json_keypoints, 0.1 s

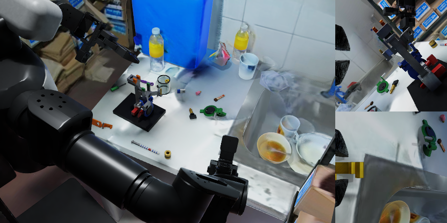R 465 -370 17, 62 35 -70, 49 -87 -1, 33. L 481 90 191, 18 -95 -26, 66 31 -68, 13. Camera -143 -708 1068, 46 46 -76, 71 -70 0
{"right": {"points": [390.7, -412.1, 101.7, 451.5, -346.4, 17.5, 477.8, -392.9, 17.2]}, "left": {"points": [460.4, 203.4, 222.5, 492.3, 94.6, 179.9, 470.7, 84.4, 202.1]}}

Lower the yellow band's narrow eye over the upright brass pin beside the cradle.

{"right": {"points": [394.5, -409.9, 94.4, 456.1, -345.9, 9.9, 480.6, -389.3, 9.6]}, "left": {"points": [460.4, 203.4, 222.7, 492.2, 94.7, 180.1, 470.7, 84.6, 202.1]}}
